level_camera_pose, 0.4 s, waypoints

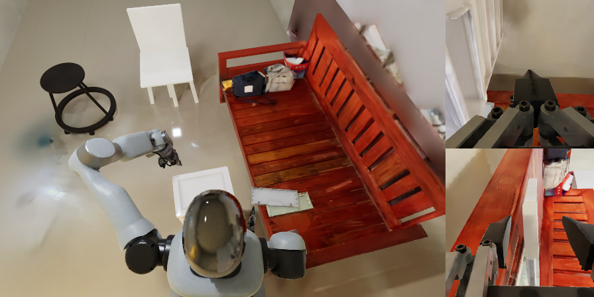R 194 1477 423, 18 18 97, 8 -98 17, 53. L -227 1216 603, 25 97 5, -27 2 96, 0. Camera 1522, 1 86 50, 100 -1 0
R549869356518518597508402517053 L443804401525597505473502596000

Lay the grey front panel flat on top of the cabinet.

R551872355520510597502401510052
